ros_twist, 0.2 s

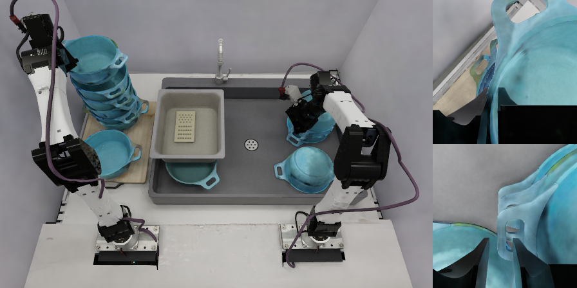R 368 -297 114, 27 27 -92, 73 -68 1, 23. L 452 483 344, 68 44 -59, 64 -75 17, 9. Camera -190 30 975, 50 -2 -87, -1 -100 2

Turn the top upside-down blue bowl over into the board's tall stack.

right_twist: {linear: {x: 0.000, y: 0.003, z: 0.003}, angular: {x: 0.00, y: 0.00, z: 0.00}}
right_gripper: {position: 0.022}
left_twist: {linear: {x: -0.005, y: -0.010, z: -0.093}, angular: {x: -0.01, y: -0.03, z: 0.00}}
left_gripper: {position: 0.000}
